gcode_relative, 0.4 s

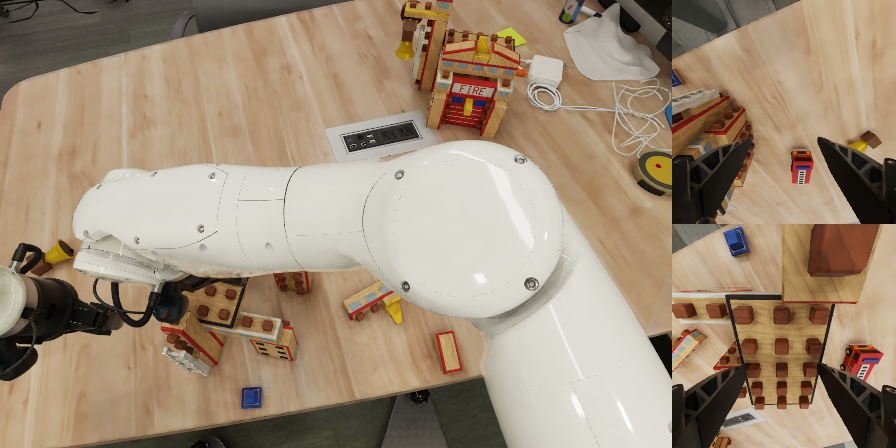R 478 67 158, 24 -10 -97, 42 91 0, 77. L 457 255 144, 24 -10 -97, 42 91 1, 81. Camera 171 -46 744, 50 -12 -86, -24 -97 0

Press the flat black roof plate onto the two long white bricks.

T1 G91 G1 X-1.2 Y0.2 Z-1.1 A0.0 B0.0 C0.0 S90.0
T2 G91 G1 X0.0 Y0.0 Z0.0 A0.0 B0.0 C0.0 S81.7
